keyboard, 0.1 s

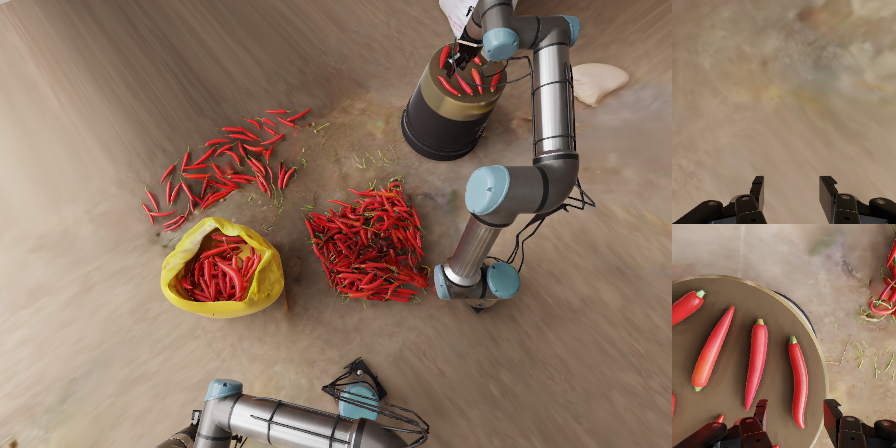R 398 917 832, -3 100 8, -82 2 -58, 50. L -374 1111 -263, 0 100 0, -4 0 -100, 49. Camera 1328, 0 95 31, 100 0 0

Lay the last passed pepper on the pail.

R> d7 r18 w2 i4 e3 j2
